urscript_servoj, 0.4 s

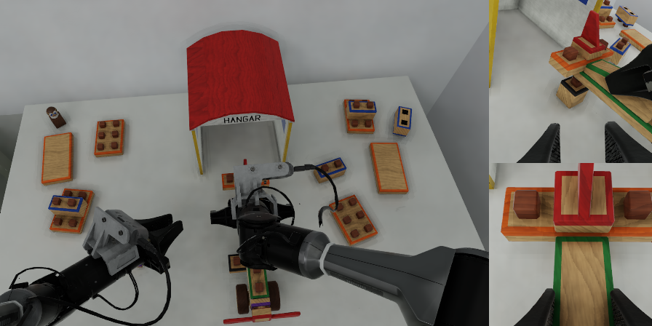R joints 53 108 -70 -46 43 86, 333 -6 90, 59 0 -80, -1 -100 -1, 31. L joints 3 93 -20 65 -62 -41, 294 138 128, 58 -75 -33, -66 -67 35, 27. Camera 31 36 772, 50 -6 -86, -11 -99 0
servoj([0.9275, 1.8910, -1.2239, -0.8090, 0.7485, 1.5060]) # right
rq_move(170) # right
servoj([0.0461, 1.6232, -0.3484, 1.1390, -1.0764, -0.7119]) # left
rq_move(181) # left

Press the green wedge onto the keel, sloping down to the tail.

servoj([0.9310, 1.9014, -1.2207, -0.8041, 0.7628, 1.4981]) # right
rq_move(255) # right
rq_move(178) # left
